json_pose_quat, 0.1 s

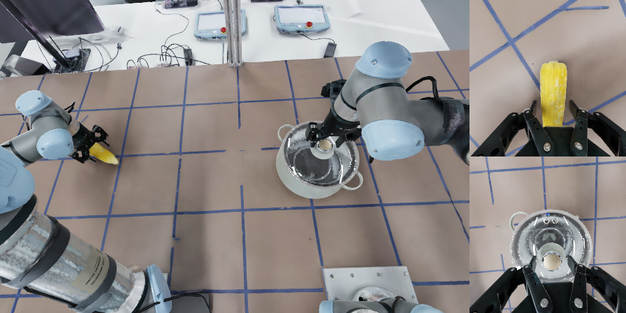R 462 -256 195, 0 0 -100, -6 -100 0, 67. L 560 555 22, -1 0 -100, 86 -51 -1, 74. Camera 160 -6 785, 42 3 -91, -3 -100 -5
{"right": {"position": [0.462, -0.256, 0.195], "rotation": [0.001, -1.000, 0.029, -0.002], "gripper": 0.067}, "left": {"position": [0.560, 0.555, 0.022], "rotation": [0.002, -0.868, -0.496, 0.002], "gripper": 0.074}}

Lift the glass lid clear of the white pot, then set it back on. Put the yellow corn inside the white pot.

{"right": {"position": [0.461, -0.256, 0.195], "rotation": [0.001, -1.000, 0.029, -0.001], "gripper": 0.068}, "left": {"position": [0.559, 0.555, 0.020], "rotation": [0.003, -0.868, -0.496, 0.003]}}
